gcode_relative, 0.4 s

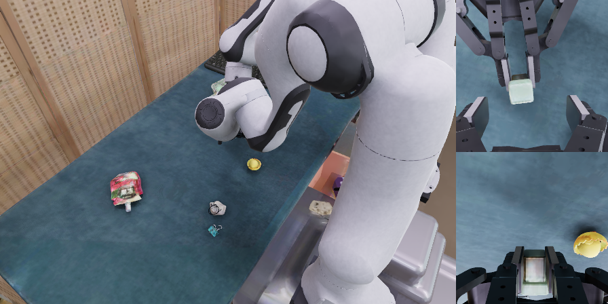R 475 -38 80, -31 60 -74, -90 -43 3, 17. L 447 13 122, 20 -60 -78, -94 -34 2, 62. Camera 36 654 864, 38 -56 -74, -83 -56 0

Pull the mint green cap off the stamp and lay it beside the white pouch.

T1 G91 G1 X-0.2 Y-0.4 Z0.4 A-0.1 B-0.1 C0.1 S0.0
T2 G91 G1 X2.1 Y-5.1 Z-6.1 A-4.0 B-1.2 C4.0 S62.2
